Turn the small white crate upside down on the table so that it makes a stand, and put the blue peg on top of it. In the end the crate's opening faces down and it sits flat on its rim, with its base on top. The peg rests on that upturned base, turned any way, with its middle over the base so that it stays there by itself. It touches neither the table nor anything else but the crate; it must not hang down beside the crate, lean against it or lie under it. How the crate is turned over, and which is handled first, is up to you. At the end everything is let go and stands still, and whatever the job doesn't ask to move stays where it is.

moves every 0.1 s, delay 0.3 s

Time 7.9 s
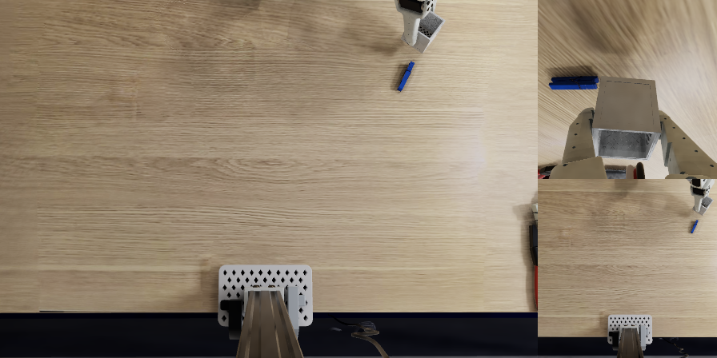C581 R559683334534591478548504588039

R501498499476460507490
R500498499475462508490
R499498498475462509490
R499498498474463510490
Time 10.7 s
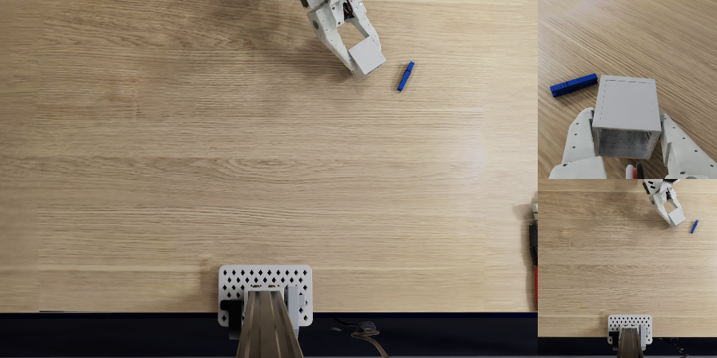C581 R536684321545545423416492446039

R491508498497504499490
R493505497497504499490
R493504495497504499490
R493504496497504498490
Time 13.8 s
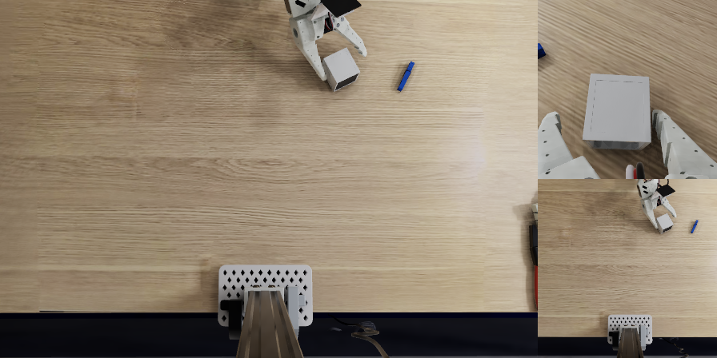C581 R527690318528565429410493458060

R500500500516500506500
R500501501516500506500
R500502501517501506500
R500501501518501506500
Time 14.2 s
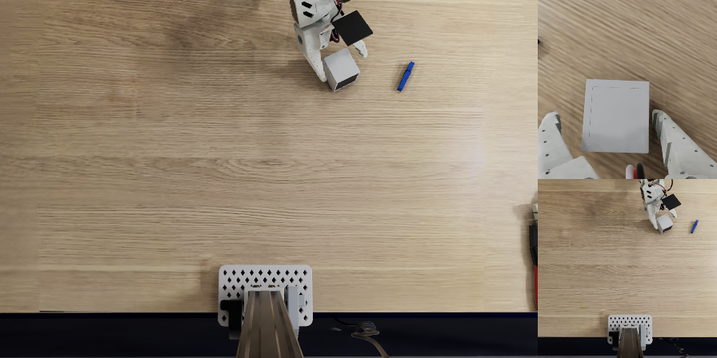C581 R527690318521582446410495457060

R500500501518500507500
R500501502517500507500
R500501502517500506500
R500501502517500507500
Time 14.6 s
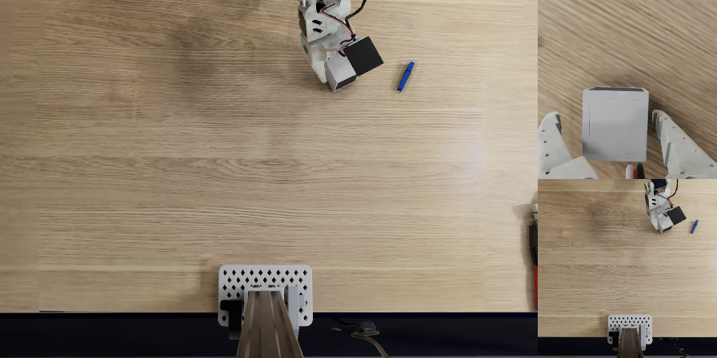C581 R527691318513594468410497457060

R501500501517500507500
R501500502517500507500
R501500502517499507500
R501500503517499507500
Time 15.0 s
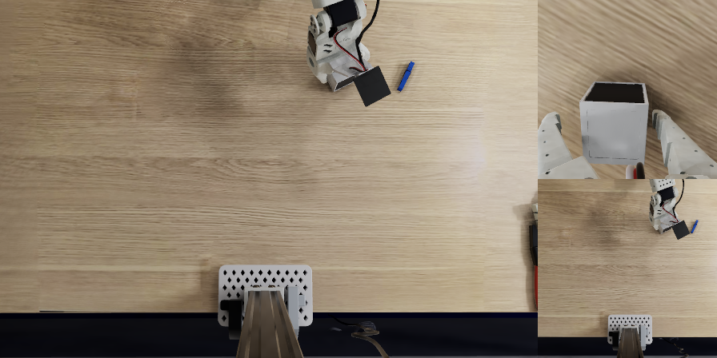C581 R527691318503600493410500456060

R502500502515499506500
R502500501508499503500
hold
R500498503
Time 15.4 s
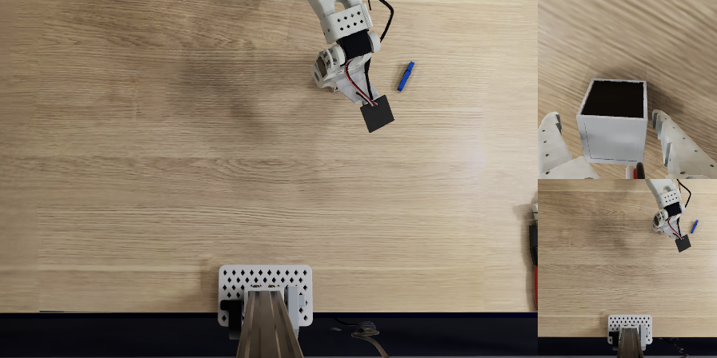C581 R527692319493598517410502456060

R500499503
R500499503
R500499502
hold
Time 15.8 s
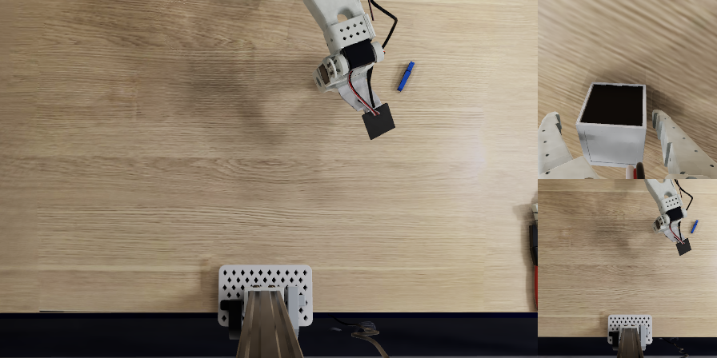C581 R527692318492598520410502456060

hold
hold
R500500500500501500460
R500500500500501500460
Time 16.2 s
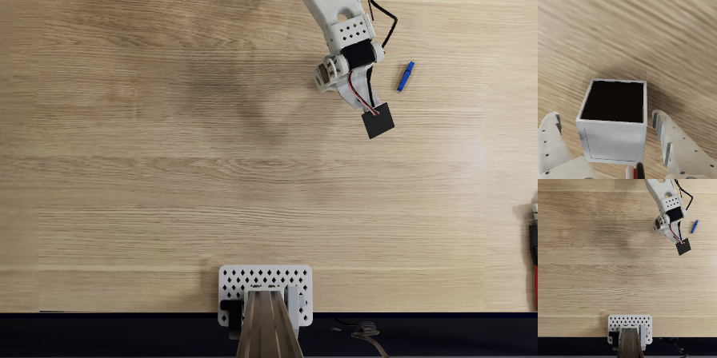C581 R527692319492597522410502456060

R500500500500500500460
R500500500500500500461
R500500501500500500461
R500500500500500500461
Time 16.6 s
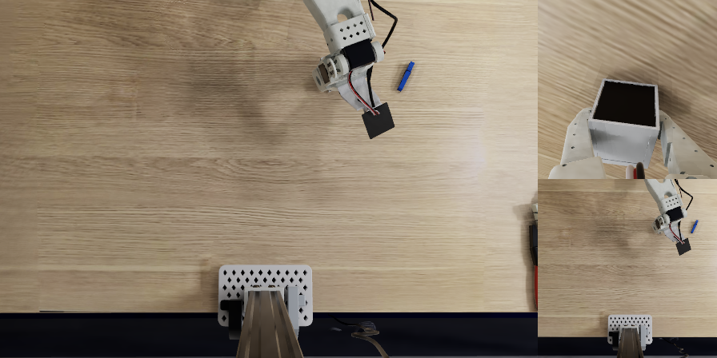C581 R527692319492597522410502456040

R501496499493500497490
R502491498486500494490
R502490496482500493490
R502492496482500493490
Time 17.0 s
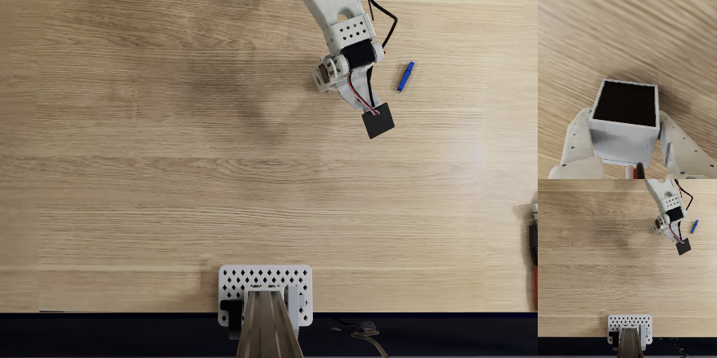C581 R526691320492597522410502456040

R502494496482500493490
R502494496482500493490
R503495496483500493490
R503496496483501493490
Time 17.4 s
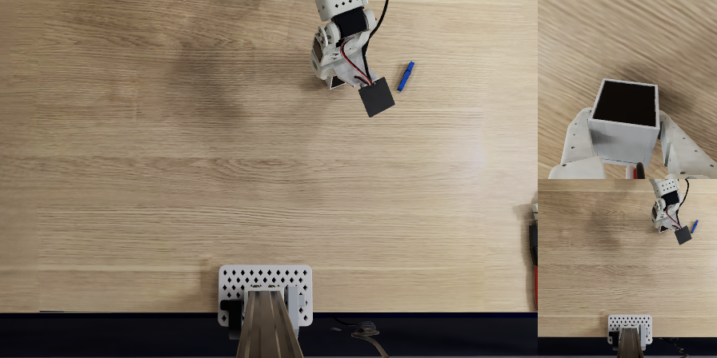C581 R527688319500600500410500456040

R503496496482500492490
R503496496482500492490
R504497496482500492490
R504497495482499492490
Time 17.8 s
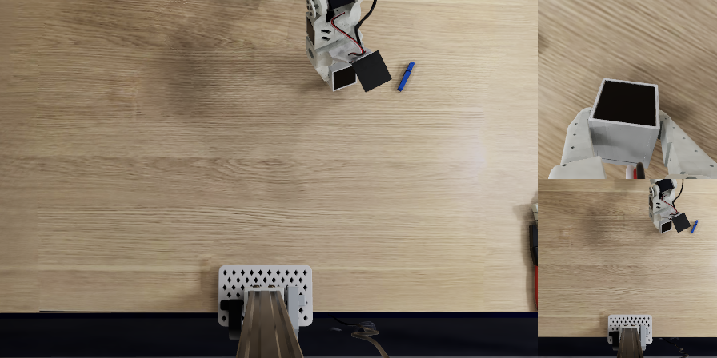C581 R527687317510596475409498458040

R504497496482499493490
R504497496482499492490
R503499497482499492490
R503501498483499492490
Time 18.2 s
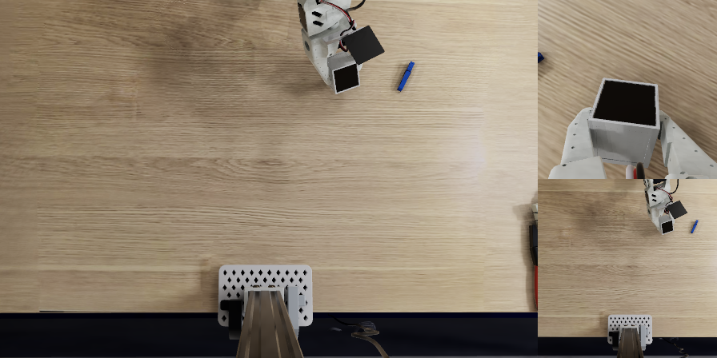C581 R528686315519586452409497459040

R504500498483499492490
R504500498483499492490
R503503500485499493490
R503503500485499493490
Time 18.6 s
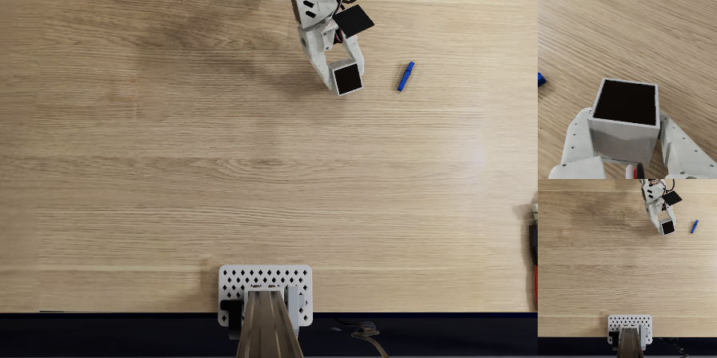C581 R529685313528567431409496460040

R503503498484499493490
R503503497484499493490
R503504498487499494490
R503503499489499495490
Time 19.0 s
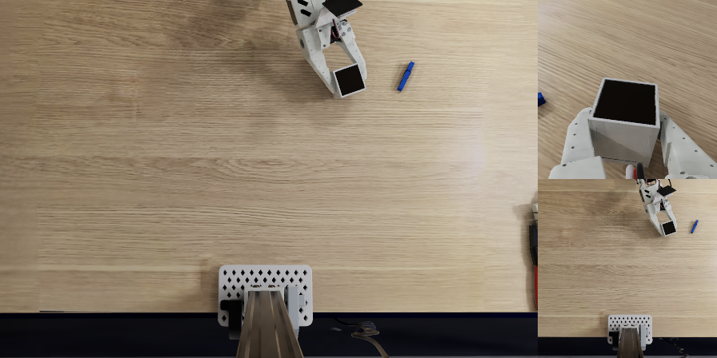C581 R530686312534545417408496461040

R503503500490499495490
R502503499491499496490
R502501499495499498490
hold
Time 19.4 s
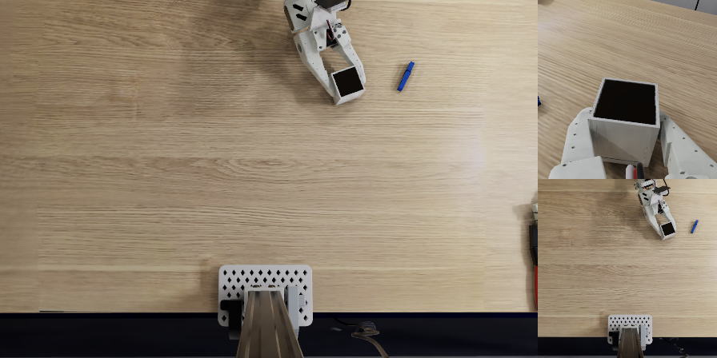C581 R531688311536528411408496461039

hold
hold
hold
hold
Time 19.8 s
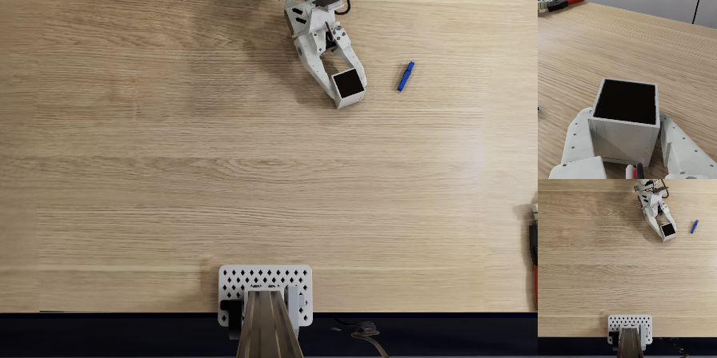C581 R531688311537522410408496461039

R501500501500500500520
R501500501500500500520
R500500501500500500516
hold
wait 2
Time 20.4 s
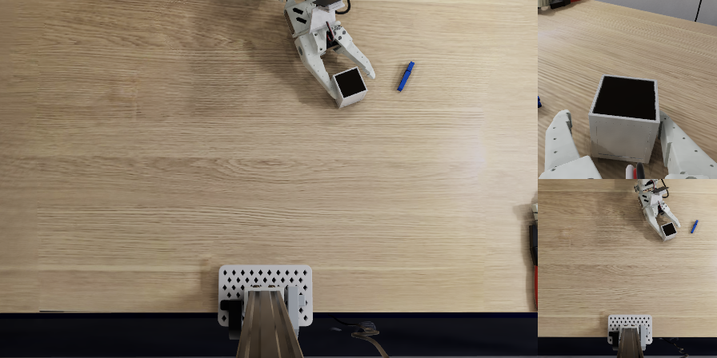C581 R531689311538522410408496461055

hold
R495498498505502502500
R491498498511504505500
R494489499516503506500
R496479499517502507500
R500475500516500506500
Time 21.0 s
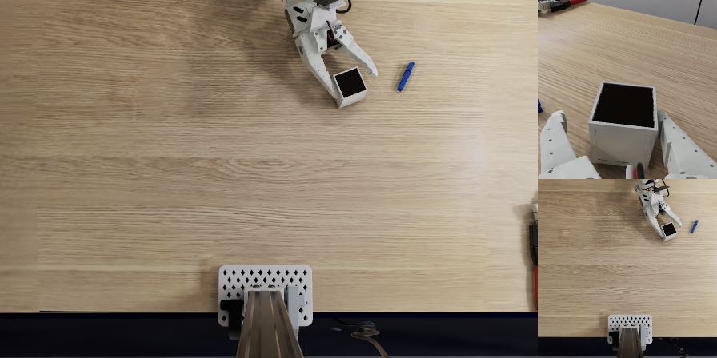C581 R531688311537525411408496461057

R503477502516499505500
R510484502517499502500
R515491501516500498500
R520497504517499498500
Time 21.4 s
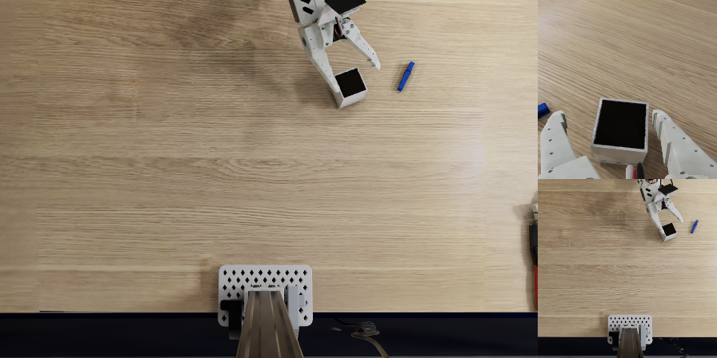C581 R531681311533551420408497460057

R523499505518499498500
R524502507519501498500
R523504508519502498500
R520505508518504499500
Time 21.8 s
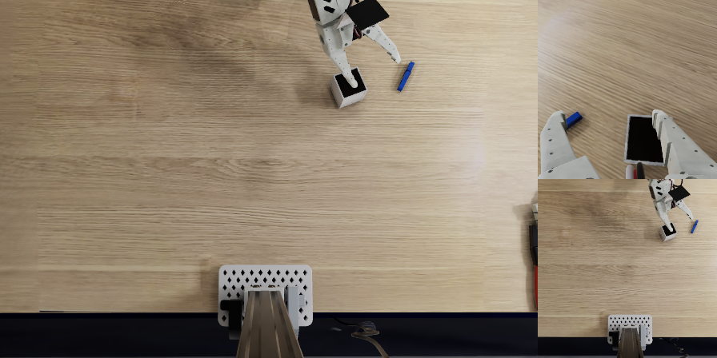C581 R539677312535569436408511462057

R516505508517506500500
R513505507516508501500
R510505506516509501500
R508506506515510502500
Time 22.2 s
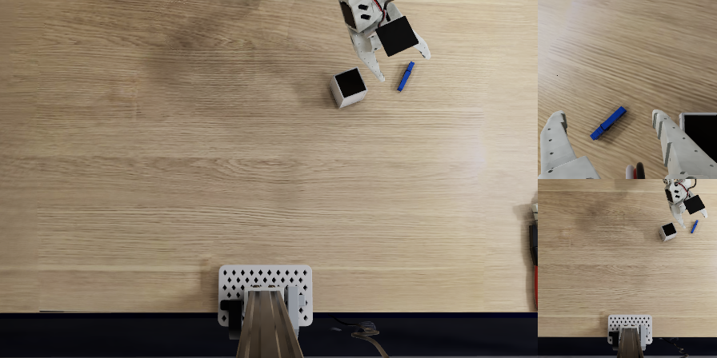C581 R547678314535580452407523471057

R507506505514511502500
R505506505514512503500
R504505506513512503500
R503506505513513504500
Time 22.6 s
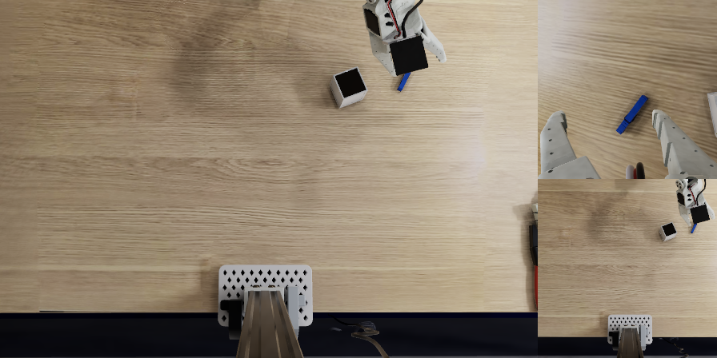C581 R551680316529589465404528491057

R503506505513513504500
R503506504511513504500
R502505504511514505500
R501506504511514506500
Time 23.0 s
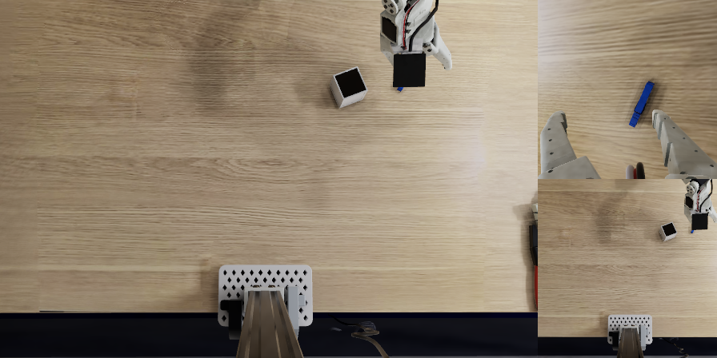C581 R554682317521595477404524515057

R501505503510514506500
R500503503506508504500
R499501502
R498500503
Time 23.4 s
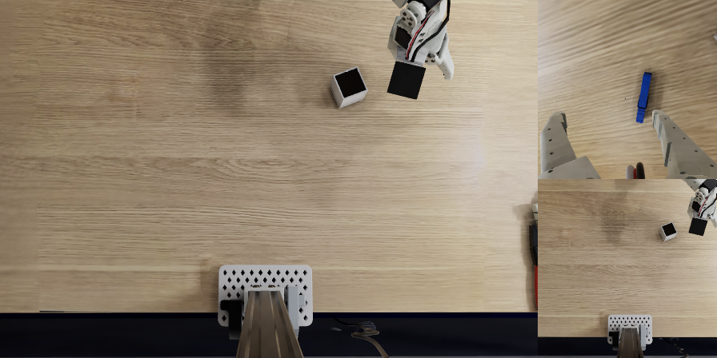C581 R555685318511599488409515539057

R498500503
R498500502
R498500502
R499500502
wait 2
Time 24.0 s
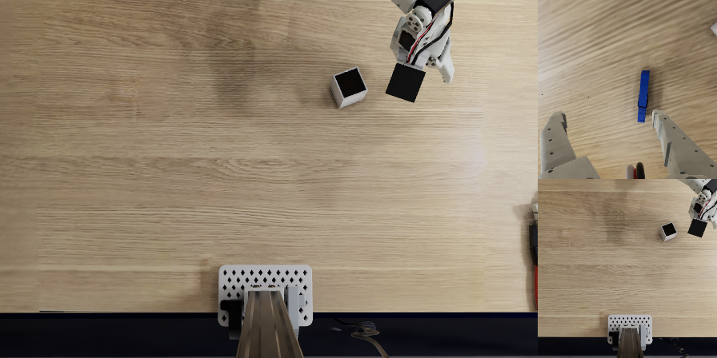C581 R555685318509599490411513543057

hold
R500507501500500500469
R501513501500500500469
R501514500500500500480
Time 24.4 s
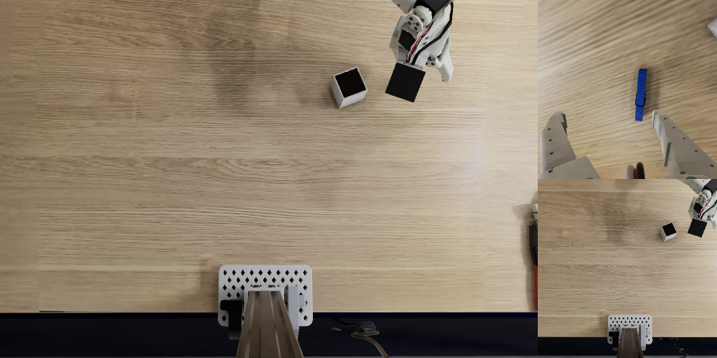C581 R555685319509599491410512543057

R503511498499500499495
R502510498
R502510499
R502509499
